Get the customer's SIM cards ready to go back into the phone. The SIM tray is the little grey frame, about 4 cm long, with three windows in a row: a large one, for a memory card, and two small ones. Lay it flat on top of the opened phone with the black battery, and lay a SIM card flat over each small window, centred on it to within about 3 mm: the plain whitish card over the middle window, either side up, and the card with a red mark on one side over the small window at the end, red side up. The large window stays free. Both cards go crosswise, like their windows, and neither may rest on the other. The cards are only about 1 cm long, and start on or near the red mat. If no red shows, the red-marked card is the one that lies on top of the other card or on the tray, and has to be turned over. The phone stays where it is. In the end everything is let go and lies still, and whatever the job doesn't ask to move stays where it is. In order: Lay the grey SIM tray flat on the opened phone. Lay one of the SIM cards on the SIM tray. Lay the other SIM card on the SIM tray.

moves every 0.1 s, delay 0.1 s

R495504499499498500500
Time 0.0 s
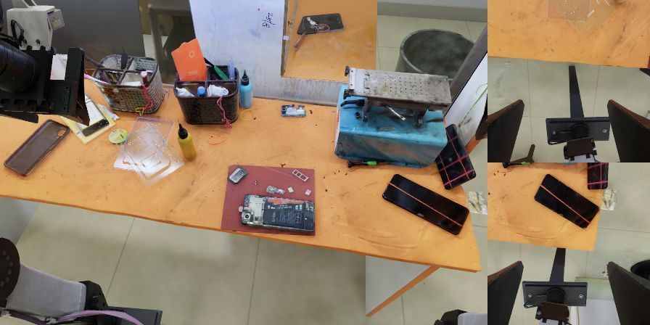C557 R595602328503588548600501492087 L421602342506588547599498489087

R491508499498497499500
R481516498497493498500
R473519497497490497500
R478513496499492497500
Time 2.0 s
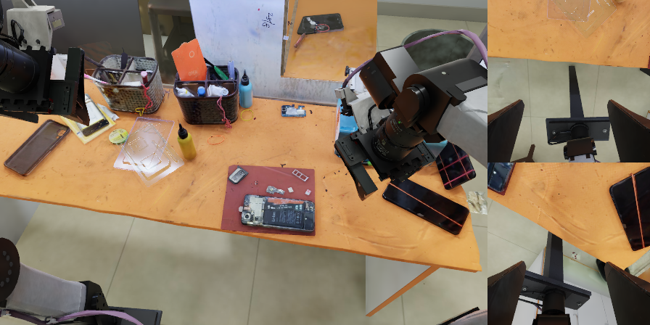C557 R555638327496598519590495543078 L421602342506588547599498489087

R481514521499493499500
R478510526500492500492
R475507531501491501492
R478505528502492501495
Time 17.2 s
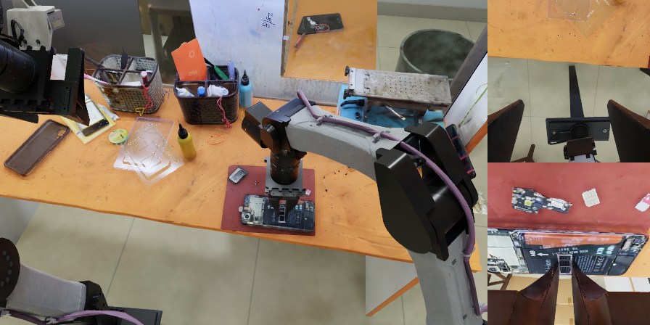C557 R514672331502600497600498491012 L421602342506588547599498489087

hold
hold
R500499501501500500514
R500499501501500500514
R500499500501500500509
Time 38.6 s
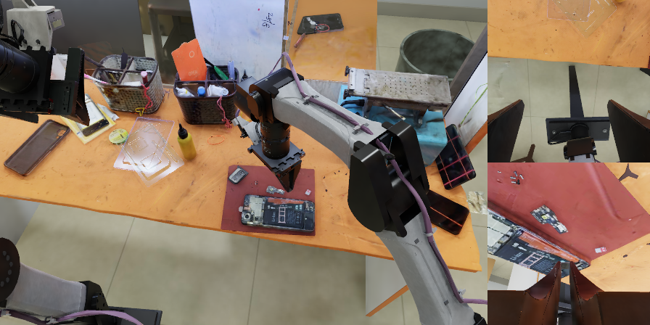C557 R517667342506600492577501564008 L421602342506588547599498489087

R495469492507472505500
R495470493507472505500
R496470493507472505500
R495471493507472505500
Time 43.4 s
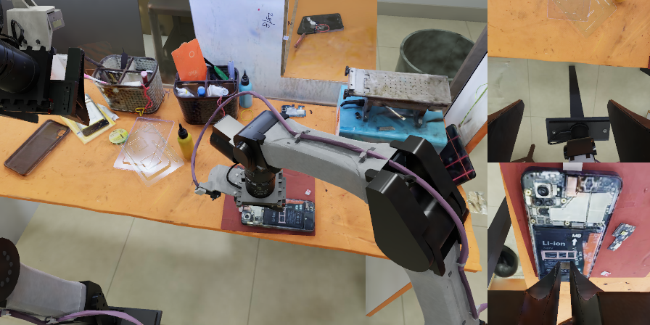C557 R511668330500600502508498600008 L421602342506588547599498489087

R506510495498502498500
R506509495498502498500
R506509495498502498500
R505507496
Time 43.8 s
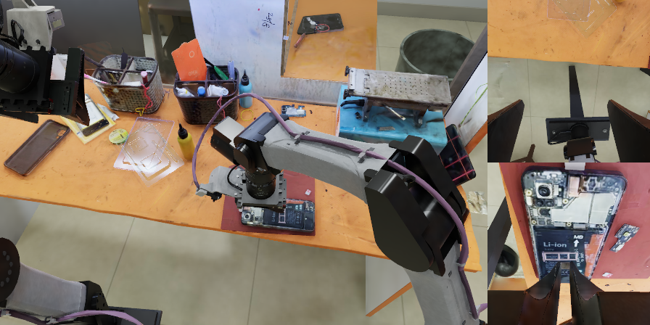C557 R511669330501600501509499600008 L421602342506588547599498489087

R503505498
R501503499
hold
hold
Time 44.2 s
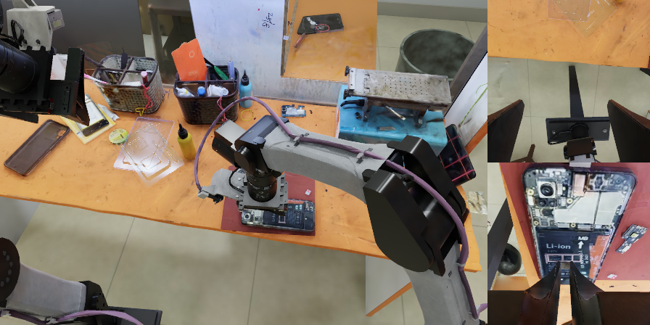C557 R512670329502600500510499600008 L421602342506588547599498489087

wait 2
R500501501
R500502501
R499502501
R499503501
R499503501
R499503501
R499503501
R500503501
R500503501
R499503501
R499503500
R499503500
R499501501
hold
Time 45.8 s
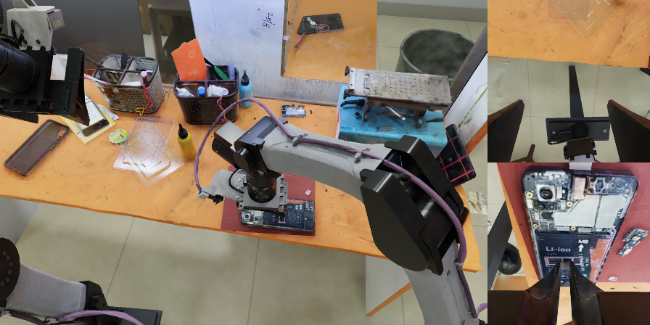C557 R512671329502600500510500600008 L421602342506588547599498489087

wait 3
R499499501
R499498502
R500498503
R500498503
R500498502
R500498502
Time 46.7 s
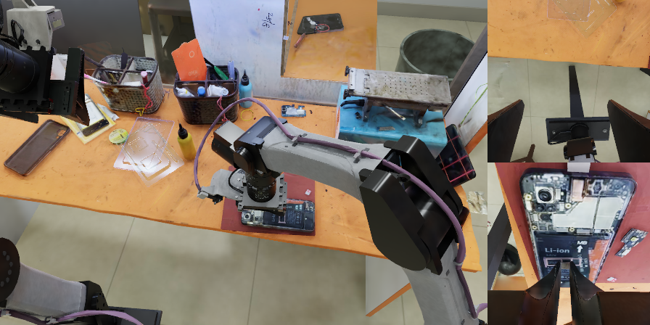C557 R512671329502600500510500600008 L421602342506588547599498489087

R500498502
R501499501
R501499500
hold
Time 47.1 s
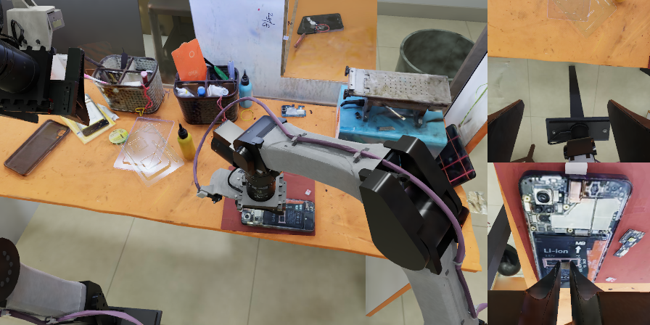C557 R511671330501600501509499600008 L421602342506588547599498489087

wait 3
R501500500
R502500499
R502500499
R503500498
R503500498
R503500498
R503500498
R503500498
R503500498
R503500498
R503500498
R503500498
R502500499
hold
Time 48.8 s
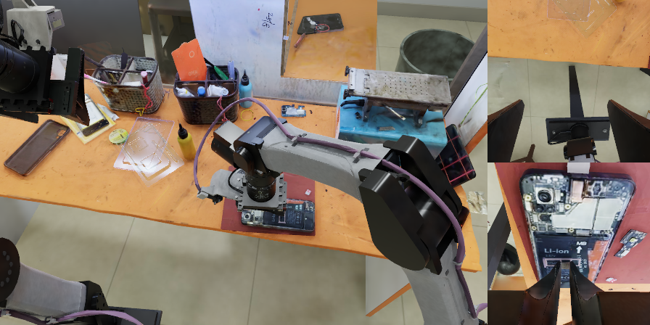C557 R512672329502600500509500600008 L421602342506588547599498489087

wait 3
R500498500
R500498500
R499498500
R499497501
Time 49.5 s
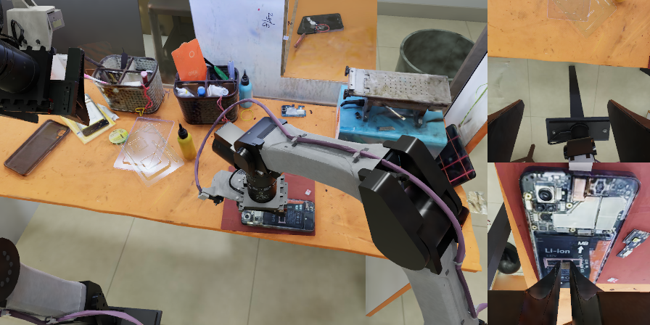C557 R512672329502600500509500600008 L421602342506588547599498489087

R499497501
R499497501
R499497501
R499496501
R499497501
R498498501
R498498501
R498498501
R498498501
R498498502
R498498502
R498498502
R498498502
R499499501
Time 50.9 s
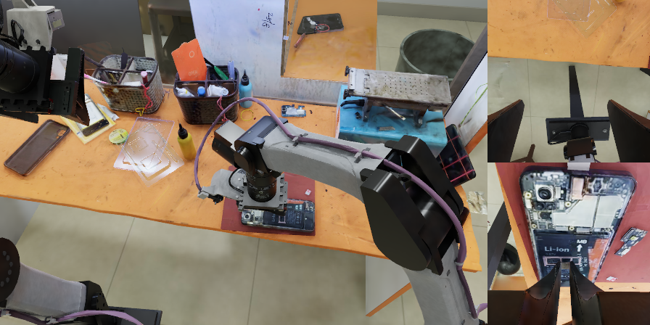C557 R512671330502600501509499600008 L421602342506588547599498489087

hold
hold
hold
R500500500500500499517
R500500500500500499517
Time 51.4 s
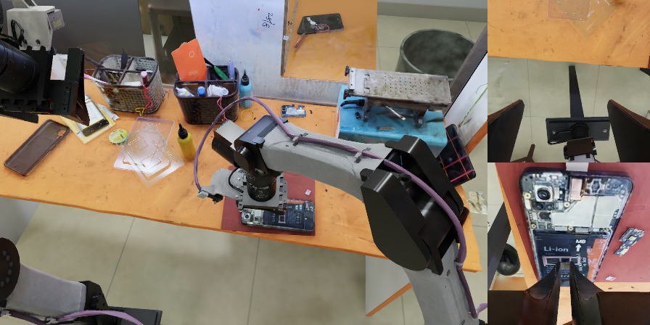C557 R512671330502600501509499600013 L421602342506588547599498489087

R499500500500500500511
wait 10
R500500500
R500497500
R500495500
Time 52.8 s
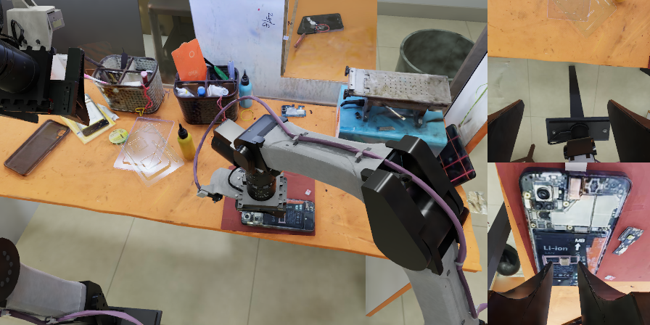C557 R512670330502600500509500600024 L421602342506588547599498489087

R499490501
R499485501
R500480504501502501500
R501476506501504501500
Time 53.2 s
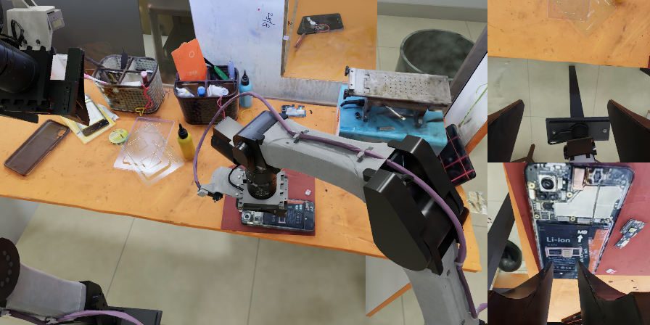C557 R512667329503600499509501600024 L421602342506588547599498489087

R508477513502509502500
R514481520502514502500
R523487526501520502500
R526491529501524502500
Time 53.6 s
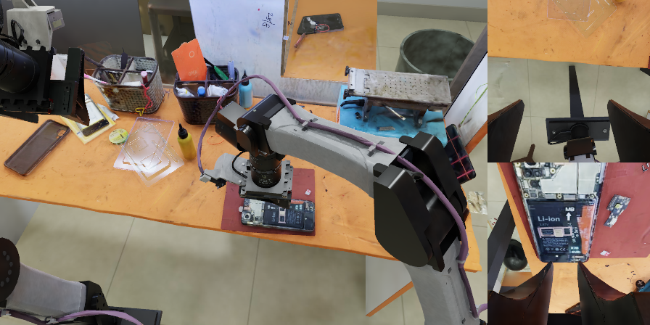C557 R516661334502600499520500598024 L421602342506588547599498489087

R527497528500525501500
R525502524499524500500
R516506516499517500500
R512516511497514499500
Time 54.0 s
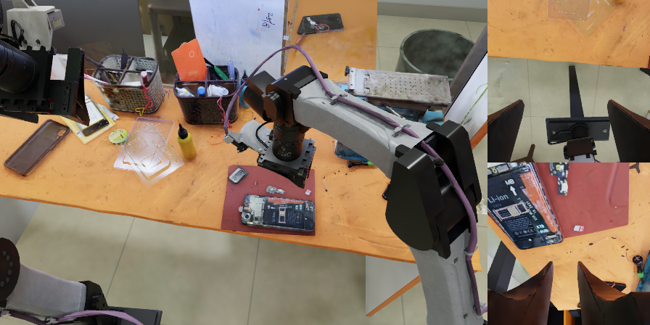C557 R525657343500600502543498590024 L421602342506588547599498489087

R509522508496511499500
R509523507496510499500
R506523505497507499500
R502523502497505499500
